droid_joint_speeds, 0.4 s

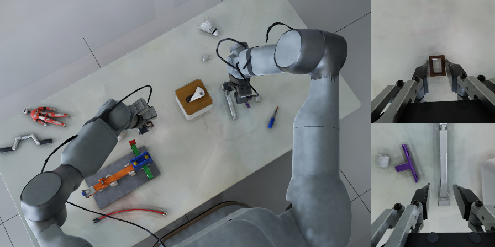R joints 36 58 -137 77 -15 22 -12, 451 -372 72, 5 -1 -100, 26 97 0, 37. L joints -4 -77 78 -57 -37 27 38, 501 -30 35, 0 -27 -96, -100 -1 0, 23. Camera 143 0 1365, 21 -12 -97, -48 -88 0

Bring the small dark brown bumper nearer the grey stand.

[0.00, 0.00, 0.00, 0.00, 0.00, 0.00, 0.00, 0.64, 0.02, -0.03, 0.01, 0.06, -0.01, -0.03, -0.01, 1.00]
